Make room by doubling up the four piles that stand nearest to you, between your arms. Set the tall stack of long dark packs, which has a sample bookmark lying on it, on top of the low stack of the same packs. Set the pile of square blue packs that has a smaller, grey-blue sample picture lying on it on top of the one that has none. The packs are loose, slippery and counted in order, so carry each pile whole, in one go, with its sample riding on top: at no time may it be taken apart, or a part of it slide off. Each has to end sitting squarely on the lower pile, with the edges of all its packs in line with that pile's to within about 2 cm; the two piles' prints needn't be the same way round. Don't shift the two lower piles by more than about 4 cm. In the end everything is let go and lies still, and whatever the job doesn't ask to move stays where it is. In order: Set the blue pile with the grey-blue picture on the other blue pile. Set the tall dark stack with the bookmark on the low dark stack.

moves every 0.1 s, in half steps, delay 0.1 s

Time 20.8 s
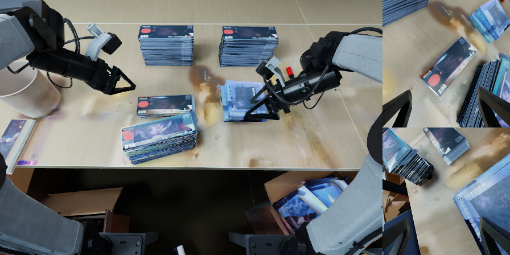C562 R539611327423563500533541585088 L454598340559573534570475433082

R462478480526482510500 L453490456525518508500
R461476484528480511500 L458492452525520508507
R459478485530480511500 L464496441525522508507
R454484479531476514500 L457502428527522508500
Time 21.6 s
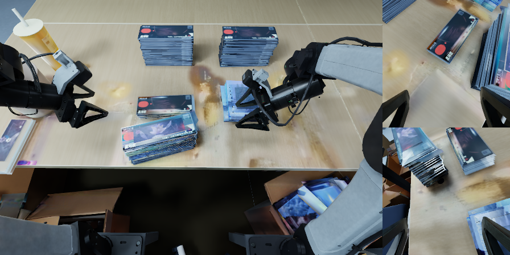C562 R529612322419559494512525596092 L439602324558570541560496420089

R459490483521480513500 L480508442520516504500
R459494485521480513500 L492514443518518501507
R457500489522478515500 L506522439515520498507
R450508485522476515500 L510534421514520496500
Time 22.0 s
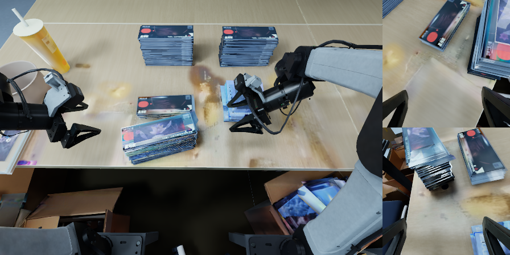C562 R524612320418557491500515599092 L435607314559569542555504416095

R459508485515480513500 L508520442511514497500
R462514488510482514505 L517518451508514494500
R465516491510484514505 L525516460507516492500
R464514493510484514500 L526522458504514489500
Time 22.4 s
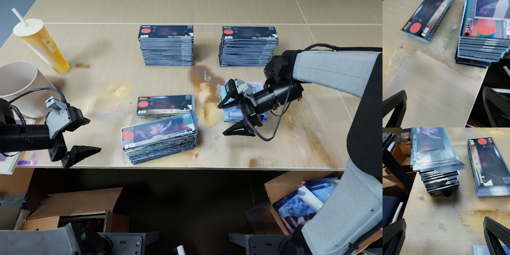C562 R518615319417555486489509599096 L435613306562567540549507413095

R466508496511486512500 L523520461502510488500
R470504497509488511500 L525518468498508487500
R475502501509490511500 L525518472494506486500
R476500503507492511500 L524514476494506486500
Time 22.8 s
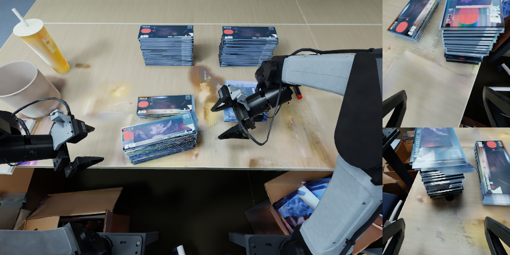C562 R514618318417553482482505598096 L437617302565565538545507411095

R479500502507494511500 L522512477494504486500
R479498502505494510500 L522510477494504486500
R481496500504496508500 L519506481494502486500
R481498500504496508500 L520506481492502485500
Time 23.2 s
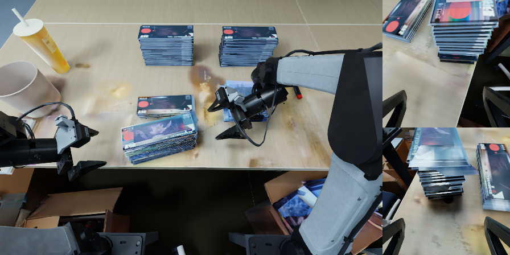C562 R513619318417552481478502598096 L438619301568564535542506409095

R479498500504494508500 L520506481492502485500
R481498500503496509500 L520504481492500485500
R485496500501498509500 L520500483491500487500
R489492496500500506500 L517496484493498487500
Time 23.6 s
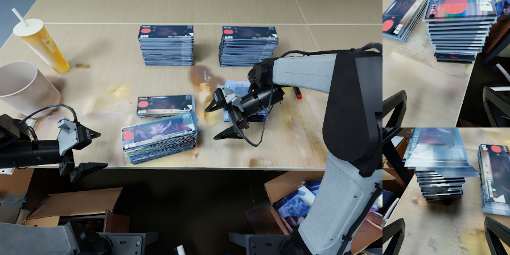C562 R511620319417552480476500597096 L439620300569564534541504409095

R490492497500500506500 L515496486493498487500
R490492497500500506500 L515496486493498487500
R490492497498500506500 L515496486493498487500
R491492495 L515496486493498489500
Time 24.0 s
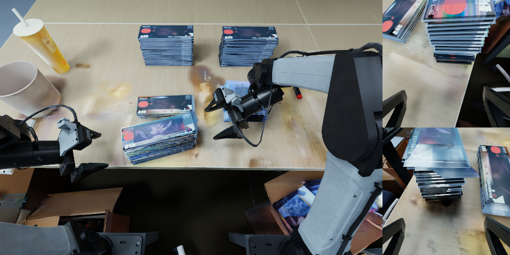C562 R511620319416551480476499597096 L440620300570562534541503409095

R493494496 L512496489494498492500
R497496497 L506496494495500494500
L503498497
hold
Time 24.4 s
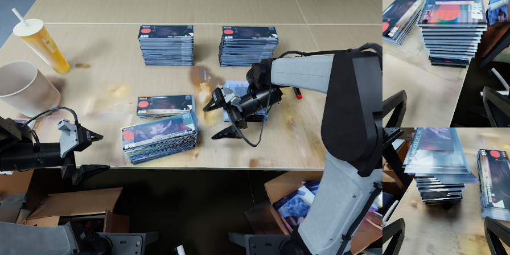C562 R510619319415549480476499597096 L441620298573560532541499409095

hold
L497498503
L497498503
L497498503
L497498503
L497498503
L497498503
L497500503
hold
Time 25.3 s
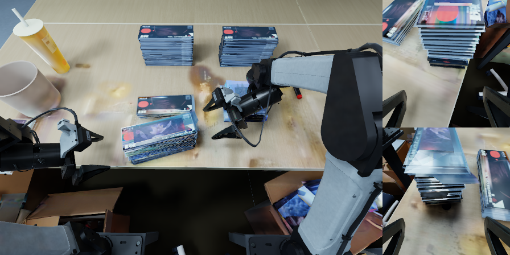C562 R510619318415549480476499597096 L441620298573560532541499409095

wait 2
R493508496 L507510504501502498500
R485518493 L515518505499504496500
R471530491498498499500 L529530509499508491500
R459534496 L540540512499510489500
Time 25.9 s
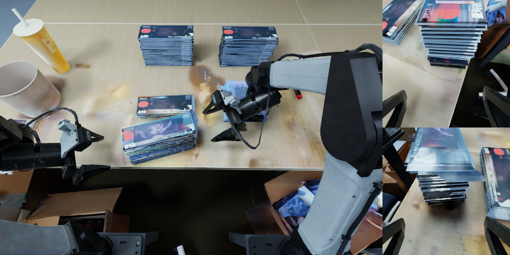C562 R509621316416549478476502597096 L442621299574560531540497409095

R451538497503496499500 L552542516500512485500
R449542497 L558540516502512486500
R451540502504498501500 L554532515506510487500
R455538503 L550524513509508490500
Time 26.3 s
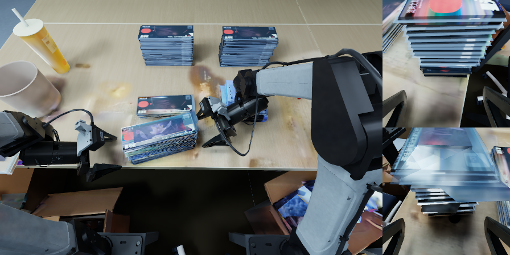C562 R501625313417550475472502596096 L450627301580555524532495405095

R464532508 L541516510509506492500
R469524507505502504500 L535512509509504492500
R474518509505502504500 L527510506506504494500
R479516508 L524510503504502493500
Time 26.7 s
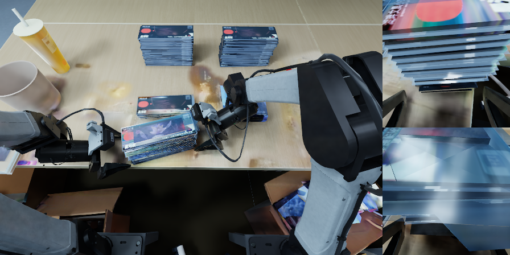C562 R497629312417550475472501596096 L454629303582552524528499404095

R484512510 L521508500
R489508509 L518506497
R491508508 L514506494
R492508506 L513506493
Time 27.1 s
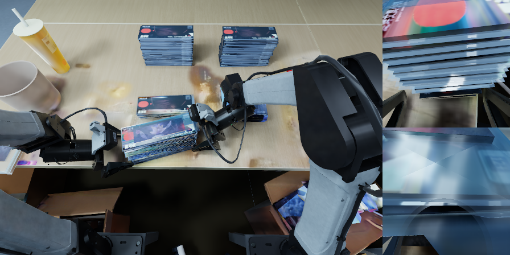C562 R495629313417551476473500596096 L456629303583550524528501404095

R492508504501500503460 L513506493497500497460
R492508504501500503460 L513504493497500497460
R495508503501500503471 L510504495499500497473
R496508501499500502479 L508502494499500497493
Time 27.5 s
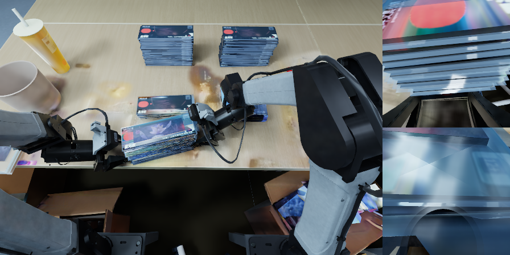C562 R495629313417550477473499596072 L456629303583550525528500404054

R496508501499500502479 L508502494
R496508499497500501479 L507502498
R496508499 L507502498
R496508499 L507502498
R496500499 L507494498
R496492499 L507486498
R496476499 L507470498
R496460501 L507454498
R496442501 L505438497
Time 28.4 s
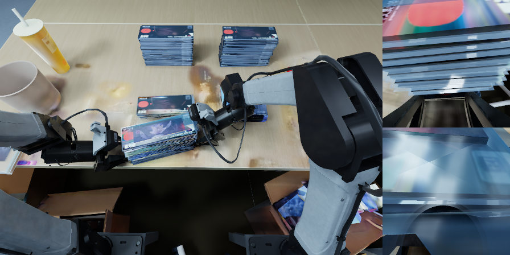C562 R495629313416550477473499596071 L457628303583550524528500404050

R496426501 L503428499
R496416501 L501428503
R495406503 L501432504
R495410503505498506490 L499452502
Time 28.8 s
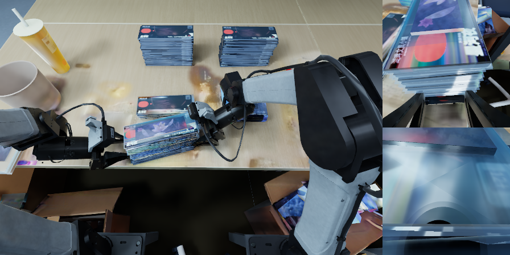C562 R495628313418552476473503596071 L457620302584549524528499404050

R492416504506498508490 L499466502
R492422506509498511490 L499476502
R490424505511498512490 L499476504
R489424507510498514490 L496478505
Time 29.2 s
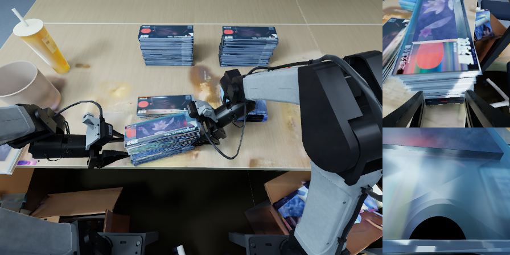C562 R496627313419553475473505596071 L457619302584549523528498404050

R489424507510498514490 L496478505
R489428507510498514490 L496480505
R491442508510500514490 L497488503
R492460506507500513490 L499496502
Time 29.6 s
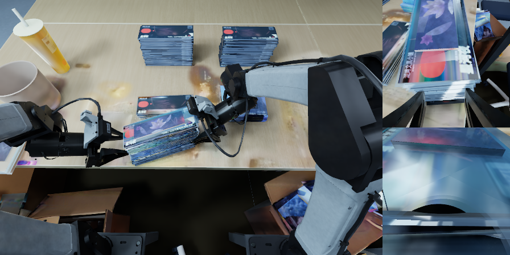C562 R495620313419554476473502596071 L457616303584549524528499404050

R494480505501500511490
R495492503500500508490
R495494503498500508490
R495496503498500508490
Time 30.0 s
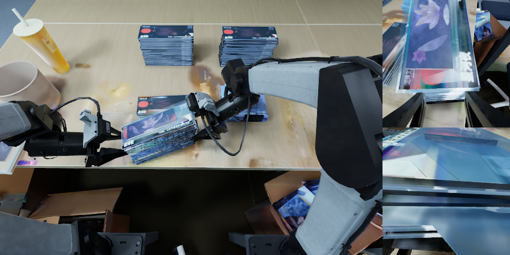C562 R495618313418553477472500596071 L457616303584549524528499404050

R495498503498500506490
hold
R497504501
R499504502
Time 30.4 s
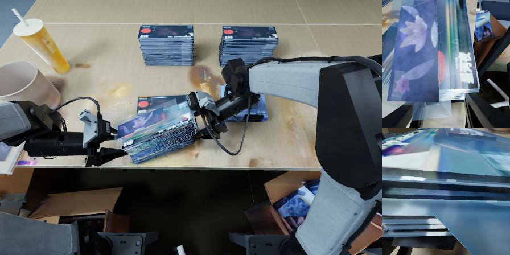C562 R495617313417551476472499596071 L457616303584549524528499404050

R499504502
R499504502
R497506501
R500506500
R500504500
hold
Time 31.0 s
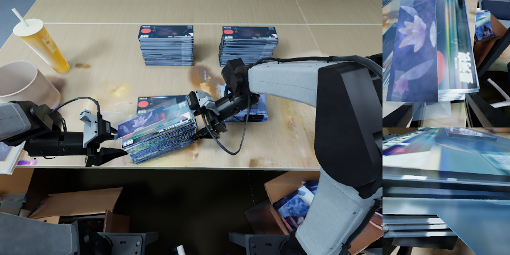C562 R494617313417550476472499596071 L457616303584549524528499404050

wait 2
R500510500
R500516500
R500526500
R503536499
R503544497
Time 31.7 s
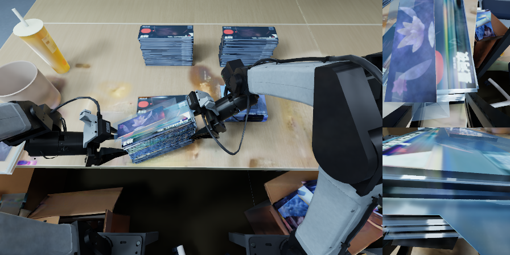C562 R494618314415548476472498596071 L457616303584549524528500404050

R506552494500502494490
R509558490499502491490
R509564490499500489490
R511568491500500485490
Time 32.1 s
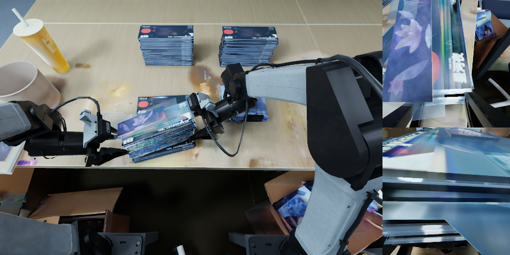C562 R493620315413543477473498596071 L457616303584549524528500404050

R513570491501500484490
R516568490502500480490 L497500497499500502500
R518570491503500478490 L491500495501498503500
R518568489504500474490 L483504495503496505524
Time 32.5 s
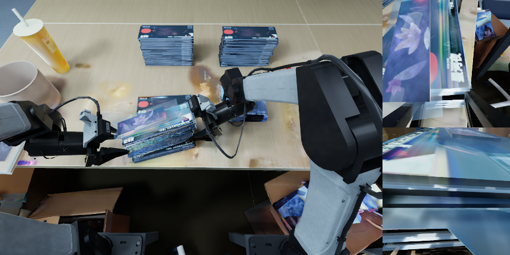C562 R492622315411539476473498596071 L457616303584549525528500404050

R520566489504500474490 L476506490506494508524
R520564489504500472490 L468514488505494510537
R520564489504498472490 L464522487505494512525
R522562490503498470490 L468530488502496513513
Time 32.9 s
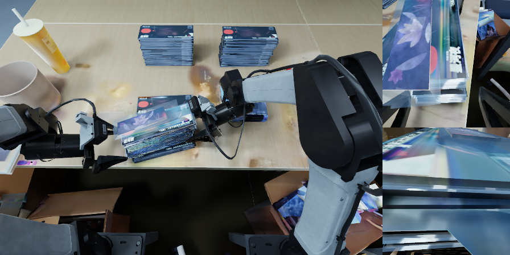C562 R492622315411538476474498596071 L454617302582549528531502405097

R522562490503498470490 L474538488498500512500
R522560490505500470490 L480538490497502510500
R522560490505500470490 L484538491494502506500
R522558490505500470490 L486536491494502506500
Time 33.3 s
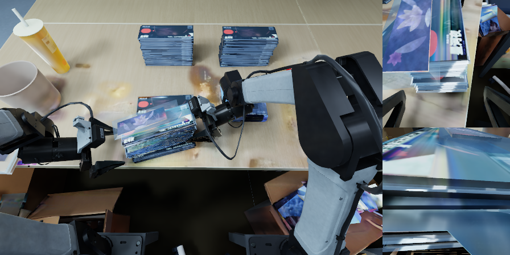C562 R492623314410537476474498596071 L451620302581551529532503405098

R521554494505500470490 L486534491494502506500
R520548498505500470490 L487530494494502506500
R520546498504500472490 L487528494494502506500
R517540499504500474490 L487528494494502506500
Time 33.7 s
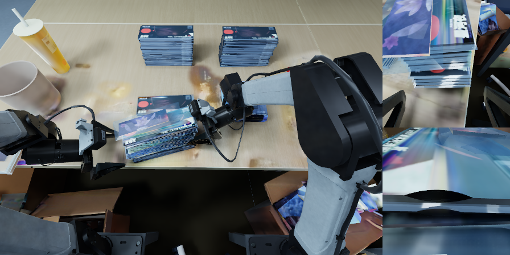C562 R492626314412540476473498596071 L451623301582551527531500405098

R517536499505500476490 L487524496496502505500
R515528500504500480490 L489520496496500505500
R513522500503500484490 L488514498498500506500
R510518501502500488490 L488512498500500508500
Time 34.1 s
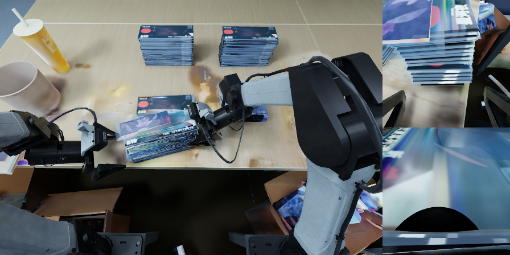C562 R493628313414545476473498596071 L451625301582551526530499405098

R508512500501500490490 L488512498498500508500
R508510500500500492490 L488510498498500506500
R508510500500500492490 L490508497
R508510500500500492490 L492506498
